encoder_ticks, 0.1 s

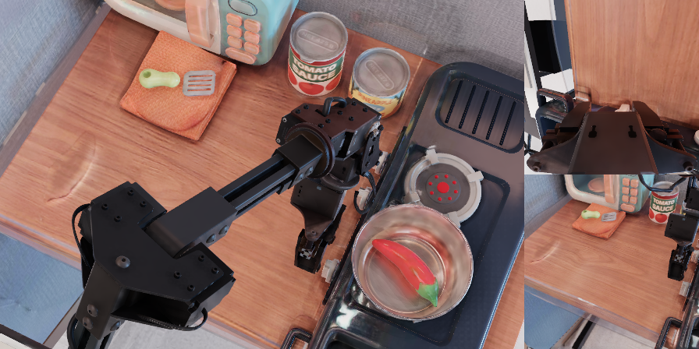R joints -17 31 -1 -9 87 -106, 295 -114 63, -47 -2 -88, 88 1 -47, 41. Camera 38 -182 854, 35 18 -92, 45 -89 0
1858,2402,2035,1943,3033,845,41

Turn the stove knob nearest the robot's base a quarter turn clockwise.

1859,2423,2029,1938,3024,837,42
